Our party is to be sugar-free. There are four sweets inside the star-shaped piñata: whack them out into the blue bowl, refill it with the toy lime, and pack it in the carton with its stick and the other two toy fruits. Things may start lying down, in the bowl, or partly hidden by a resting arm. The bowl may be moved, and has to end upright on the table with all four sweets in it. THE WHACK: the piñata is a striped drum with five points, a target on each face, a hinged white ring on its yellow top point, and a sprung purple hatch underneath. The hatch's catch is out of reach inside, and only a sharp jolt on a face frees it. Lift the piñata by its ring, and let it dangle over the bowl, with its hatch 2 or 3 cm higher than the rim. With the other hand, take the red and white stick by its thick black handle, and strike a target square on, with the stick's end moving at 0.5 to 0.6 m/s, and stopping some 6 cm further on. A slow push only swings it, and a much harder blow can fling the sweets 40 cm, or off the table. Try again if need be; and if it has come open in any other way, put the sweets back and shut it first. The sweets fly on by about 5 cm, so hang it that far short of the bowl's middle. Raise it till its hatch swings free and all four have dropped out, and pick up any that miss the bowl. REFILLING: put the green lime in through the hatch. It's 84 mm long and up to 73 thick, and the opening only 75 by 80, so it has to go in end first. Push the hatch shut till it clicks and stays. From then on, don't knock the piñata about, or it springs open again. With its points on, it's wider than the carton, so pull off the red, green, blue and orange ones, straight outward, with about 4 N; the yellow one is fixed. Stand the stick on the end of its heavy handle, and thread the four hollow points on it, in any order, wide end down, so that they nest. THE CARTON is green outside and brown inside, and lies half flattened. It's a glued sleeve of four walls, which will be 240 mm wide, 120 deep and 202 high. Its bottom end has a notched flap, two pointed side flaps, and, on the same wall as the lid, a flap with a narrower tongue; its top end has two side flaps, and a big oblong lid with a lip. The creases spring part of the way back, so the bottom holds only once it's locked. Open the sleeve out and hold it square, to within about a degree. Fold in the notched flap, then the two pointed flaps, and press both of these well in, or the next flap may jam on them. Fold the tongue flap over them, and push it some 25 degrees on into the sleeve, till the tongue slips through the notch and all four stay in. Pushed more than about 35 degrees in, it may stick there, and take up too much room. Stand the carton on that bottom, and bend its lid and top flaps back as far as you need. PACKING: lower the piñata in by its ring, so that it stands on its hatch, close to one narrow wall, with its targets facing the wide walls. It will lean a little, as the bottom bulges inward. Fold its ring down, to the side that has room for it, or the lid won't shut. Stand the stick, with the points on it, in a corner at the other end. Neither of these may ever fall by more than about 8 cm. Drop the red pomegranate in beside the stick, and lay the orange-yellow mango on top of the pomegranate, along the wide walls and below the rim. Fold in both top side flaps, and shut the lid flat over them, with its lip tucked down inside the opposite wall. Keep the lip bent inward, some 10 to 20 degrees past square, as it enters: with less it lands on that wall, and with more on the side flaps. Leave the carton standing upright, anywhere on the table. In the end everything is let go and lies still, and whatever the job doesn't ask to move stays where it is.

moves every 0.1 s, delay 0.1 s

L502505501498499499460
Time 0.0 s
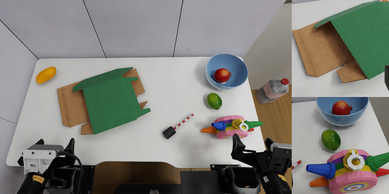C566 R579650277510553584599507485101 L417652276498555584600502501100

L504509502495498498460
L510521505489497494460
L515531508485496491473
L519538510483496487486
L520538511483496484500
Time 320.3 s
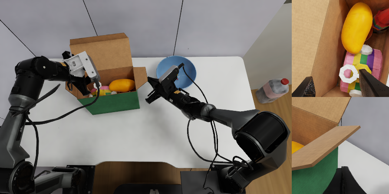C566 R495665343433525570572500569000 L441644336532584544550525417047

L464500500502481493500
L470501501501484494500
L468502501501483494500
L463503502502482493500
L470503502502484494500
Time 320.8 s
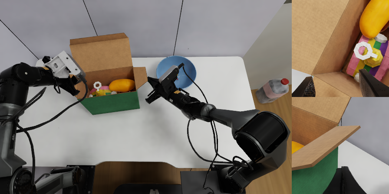C566 R495665343433525570572500569000 L427643336527581552568522431047

R499498499 L467504502502483494500
R498496498 L464506501501482493500
R498496498 L469506501501484493500
R495488498 L468510500500483493500
R491479496 L465514499499481492500
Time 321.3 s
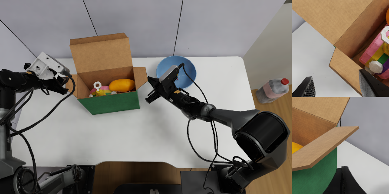C566 R495665344433525570572500569000 L413644335519579558583518448047

R491480496 L471513500499484493500
R487476495 L478524498497486491500
R482474495500500501500 L484535496494486488500
R474474493 L498535495492488488500
R469477493 L510526497493491489500
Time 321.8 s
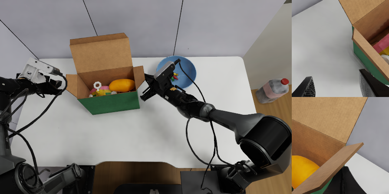C566 R489657343433525570572501569000 L404651333516580558593507465047

R467485493 L522509501496494493500
R465493493 L529499504498497496500
R466508492 L532497505
R467517492 L533498505
R473513493 L532505506
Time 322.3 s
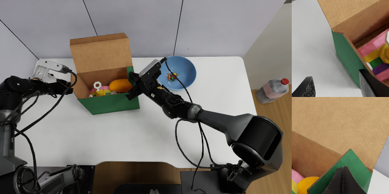C566 R476653342433523571573501568000 L414654333519582554595498470047

R478507494 L531512506
R486489494498499500500 L526517505
R492475494 L522518504
R498476494492500503500 L515503502
R502477494489500506500 L509489501
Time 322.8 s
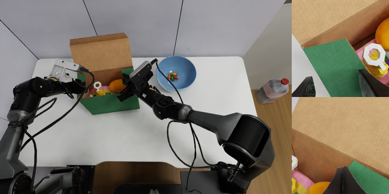C566 R470652341434525571573502568000 L426656335518581555596499471047

R503485494484501510500 L506478504500503501500
R504492494480502511500 L505471506501506504500
R506496495478503512500 L507476511503512507500
R508496496477504513500 L508484516503516511500
R508496496478504513500 L509491519503520513500
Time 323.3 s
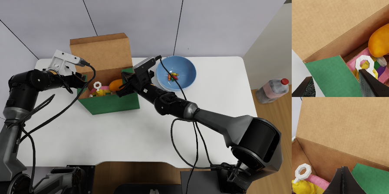C566 R471648339433532567574526562000 L429646338519580556593503464047

R508495496478505513500 L510493520503521514500
R507495496478505512500 L510493521504521514500
R507495495479505512500 L511492521505521514500
R507495495478506512500 L511492522505521515500
R508495495478506512500 L511492522505521515500
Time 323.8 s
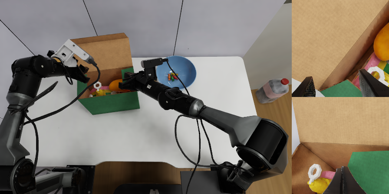C566 R474648339432540562572555543000 L433641346520580556578522441047

R507495495477506512500 L511492522505521515500
R507495494477507511500 L511492521506521515500
R507495494478507511500 L511492521506521515500
R508496494478507510500 L511492522506520515500
R509496495479507509500 L511492522506520515500
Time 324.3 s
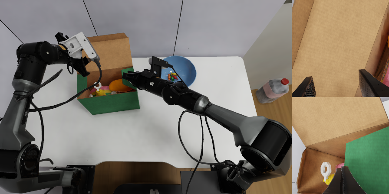C566 R476648338432547556564575514000 L438636354521579557552541425047

R508495495478508509500 L511493522506520515500
R508495495478508509500 L511493522507519515500
R508496495479508509500 L511493521507519515500
R507496495486505506500 L507497515504513511500
R507496495485506506500 L505499512503510508500
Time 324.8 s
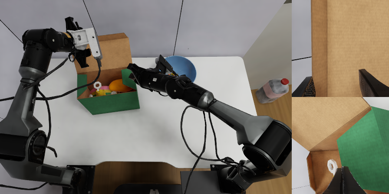C566 R479648337432554550554582484000 L442631363522577560522556420047

R507495494483507507500 L504500510502508507500
R508495494479509508500 L503501508502506505500
R508495494478510507500 L503503505501504503500
R508496494478510507500 L501504503
R509497494478510507500 L501504503
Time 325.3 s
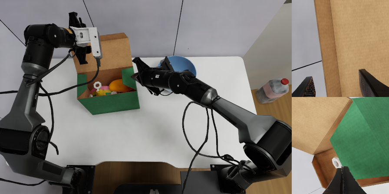C566 R481648336433559544542580457000 L443629365522577560511559420047

R510498494479510506500 L501504503
R509498494478511505500 L501504503
R508497493478511505500 L501504503
R508499493478511505500 L501504503
R509502494478511504500 L501502502
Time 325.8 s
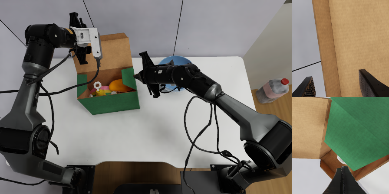C566 R484646335434565537525566430000 L443630366521577560510559420047

R509503495478511503500
R508503495482509502500
R506504495486507501500
R504504496492504500500
R503504497495501499500
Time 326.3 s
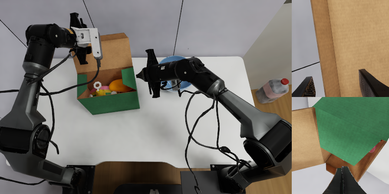C566 R486645334435569532511550414000 L443631366521577560510559420047

R503504497497500498500
R503504497
R502504497
R502504497
R502504497
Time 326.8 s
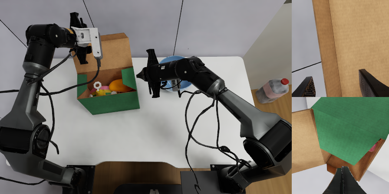C566 R487645334435569531510548413000 L443630366521577560510559420047

R502504497
R502504497
R502504497
R502504497
R502503497
R501502498
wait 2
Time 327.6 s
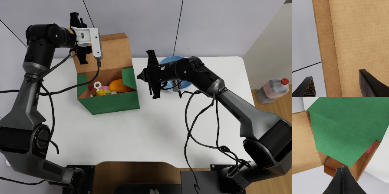C566 R487646334436571530511547412000 L443630366522577560510559420047

hold
L501503502
L501505504
L503510508
L503513510501499500500
L503512508
L502511508
L501509507
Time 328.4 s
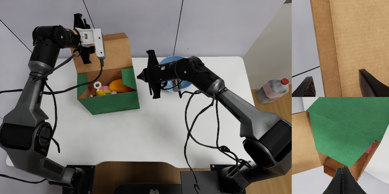C566 R487646334436571530511547412000 L445634369522576561510560421047

L501509506
L501509505
L500508504499500500500
L500508505
L500508505498500501500
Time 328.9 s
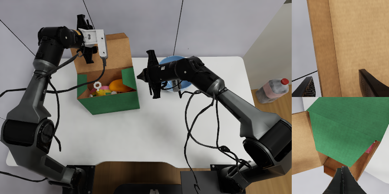C566 R487646334436571530511547412000 L446637372522576561510560421047

L499504504
L499500502
L499497500
L499496499
L499496499
L499497499
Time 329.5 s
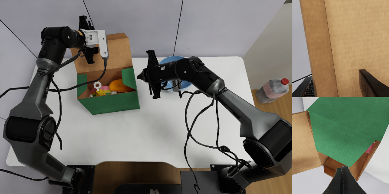C566 R487646334436571530511547412000 L446640373522577560510559420047

L499498499
L499499499
L499499499
L498498499
L499499499
L499499500
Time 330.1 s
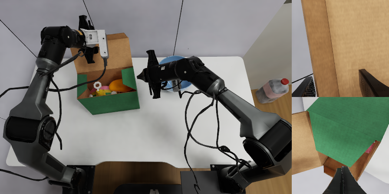C566 R487646334436571530511547412000 L446639373522577559509559420047

hold
hold
L499499500500499500460
L499499500500499500460
L499500499500499500468
L499508495497500500487
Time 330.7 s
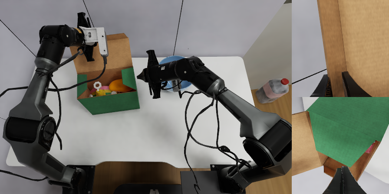C566 R487646334436571530511547412000 L446637374522575562510561422010

L499509497497500500494
L499506499
L498505500
L498505500
L498505500
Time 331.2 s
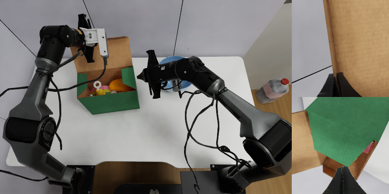C566 R487646334436571530511547412000 L446638373522577560510560420003

L498505500
L498504500
L499504500
L499504500
L499504500
L499504500
L499504500
L500503497501500501498
L501501495503500501498
L501496490508500501498
L500493485512500502499
L501492482514499502499
L501492481513499502499
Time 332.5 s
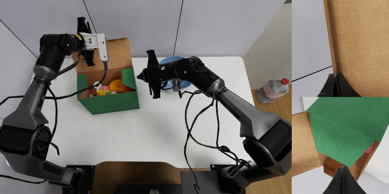C566 R487646334436571530511547412000 L446636370521571567509567427002

L501494484510499502499
L501496486508500502499
L501497487507500502499
L502498488506500501499
L502498489506500501499
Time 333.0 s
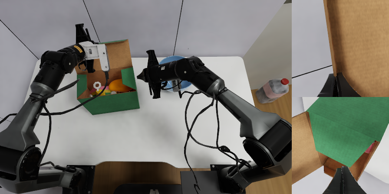C566 R487646334436571530511547412000 L447634364520560577508577437002

L501499491504500501499
L501499491504500501499
L501499490504500501499
L501500492503500501499
L501500495
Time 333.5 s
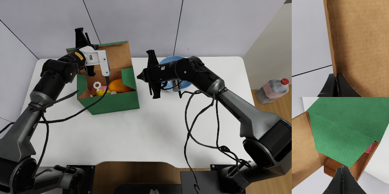C566 R487646334436571530511547412000 L447633361519555581508582443002

L501501497
L500501497
L500501497
L500501498
L500501498
L500501498
L500501498
L500501498
L500501498
L500501498
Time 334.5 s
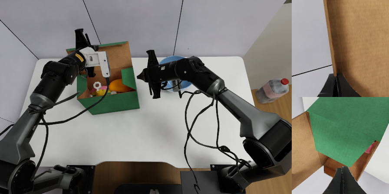C566 R487646334436571530511547412000 L447633360519554582508582444002

L500501498
hold
hold
hold
hold
R500500500500500500540 L500501500500500500540
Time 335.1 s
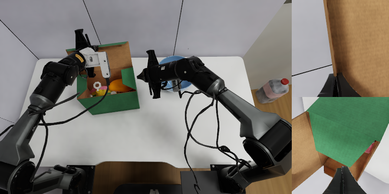C566 R487646334436571530511547412000 L447632360519554582508582444002

R500500500500500500540 L500502500500500500540
R500500500500500500540 L500500501499500500533
R500500500500500500525 L501497503499500499514
R500500500500500500512 L501500506494500498500
L501503509489500497500
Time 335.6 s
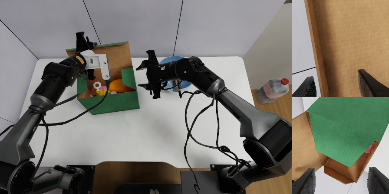C566 R487646334436571530511547412056 L447636359518558579506580440045

L500506511483499496500
L499509511480499495500
L500508505482499495500
L501506499485500495500
L503501486490500496500
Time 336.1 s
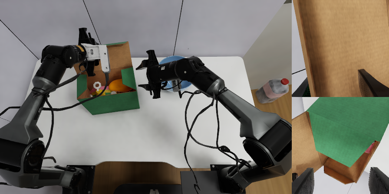C566 R487646334436571530511547412057 L447640361519575563509563423046

L505500475493500497500
L506502467494500498500
L506504463494500498500
L507508462494500499500
L506510462494500499500
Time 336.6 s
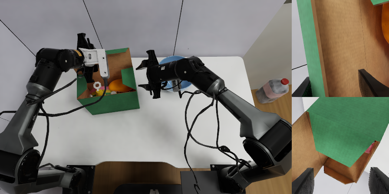C566 R487646334436571530511547412057 L448640351521579557511556418046

L506512464493500499500
L506512466492500498500
L506514469491500498500
L506517472490500498500
L506519476490500497500
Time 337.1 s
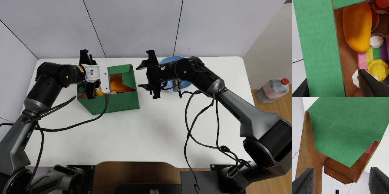C566 R487646334436571530511547412057 L450646336521585548511547412046

L506520478490500497500
L506520481492499497500
L507521483492499497500
L507518487493500497500
L507517489493500497500
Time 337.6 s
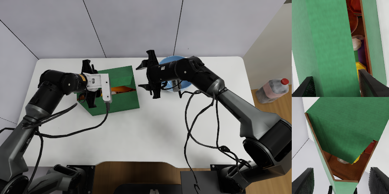C566 R487646334436571530511547412057 L450652329522589541511540409046

L506515490494500497500
L506513492495500497500
L505506496496500498500
L505501498497500498500
L505500498497500498500
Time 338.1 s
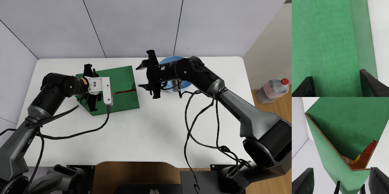C566 R487646334436571530511547412057 L450655327522590538512536408047

L505497501497500498500
L505494502497500498500
L504492503498500498500
L504493503
L504495503
L504496504
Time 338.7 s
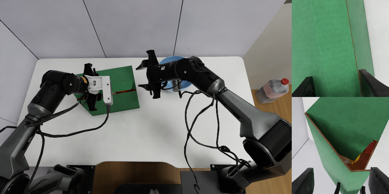C566 R487646334436571530511547412057 L450654326522591535511534406047

L504496504
L504496504
L504496504
L504496504
L504496503
L504497503
L502498502
L502498502
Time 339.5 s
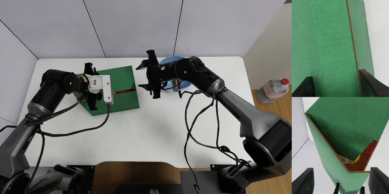C566 R487646334436571530511547412057 L451654327523591535512533406047

L502498502
L502498502
L501498502
L501499502
L501499502
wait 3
R497500499
R493501499499499501500
R485502497498499501500
R477504494497498501500
R471504492496497502500
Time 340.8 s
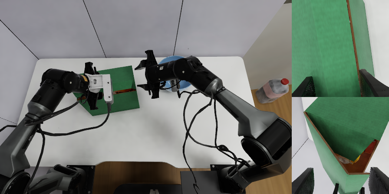C566 R485647333436571529511546412057 L452654327524591535512533406047

R472505492496497502500
R479504494497498501500
R483503494497498501500
R484503495496499501500
R486503495497499501500
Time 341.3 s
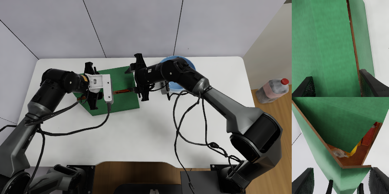C566 R476649331434571524513542410057 L452654327524591535512533406047

R486503496497499501500
R488504497497499500500
R490504498497500500500
R491504497496500500500
R493504497497500500500
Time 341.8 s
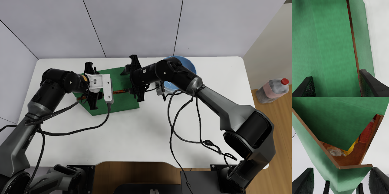C566 R472651330434572520514538409057 L452654327524591535512533406047

R494503498
R495503498498499500500
R496502498
R497501498
R498500498
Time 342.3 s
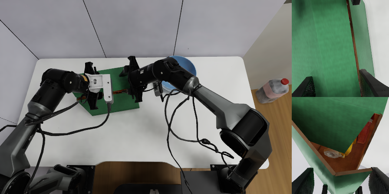C566 R471653330434573518514536408057 L452654327524591535512533406047

R498499499
R498499498
R498499498
R498499498
R498499498
R498499498
R498499499
R498499499
R498499499
R499499499
R499499499
R499498499499500500460 L500499500
R499498500499499500460 L500498501
R499497500499500500473 L500496501
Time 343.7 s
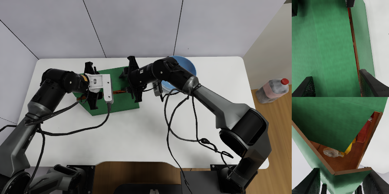C566 R470652330434573518514536408044 L452653328524590536512534407047

R499502498497500499475 L499499499
R500506497499500500476 L499501497497501500500
R500508496501500500477 L499503496496501501500
R500510496506500501477 L500504495496501501500
R500511496511501501490 L500504494496501501500
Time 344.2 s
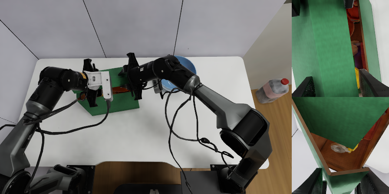C566 R470649332432570522514541410040 L452651329525589538513536408047

R500512496513501502490 L499504494497500501500
R500512497514501502490 L499504494497500501500
R500512497514501501480 L499504495497500500500
R500512497514501501481 L499504495497500500500
R500512497514501501482 L499505494497500501500
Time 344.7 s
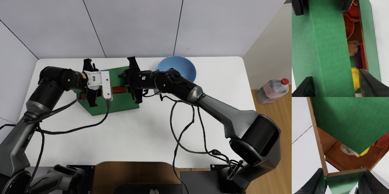C566 R470650332430561537512562422035 L451651329525589538513536407047

R500512498515502501490 L500505494497501501500
R500512498515502500490 L500504494497500501500
R500511498515502500490 L499504494497500501500
R500511498512502500490 L499505495497500501500
R500511497510502500490 L499505494497500501500
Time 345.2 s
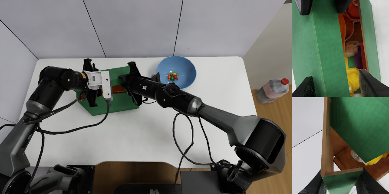C566 R470650333429548552509579439031 L451651329525589538513536407047

R500511497505501499490 L499504494497500501500
R501510497 L500504495497500501500
R501508498 L500504495
R501508498 L500504496
R501508498 L500503496
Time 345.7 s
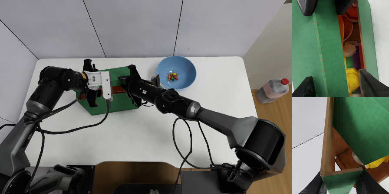C566 R469651333430544556508583444030 L451651329524590537513535407047

R501508498 L500503496
R501508498 L500503496
R501508498 L500503496
R501508498 L500503496
R501508498 L500503496
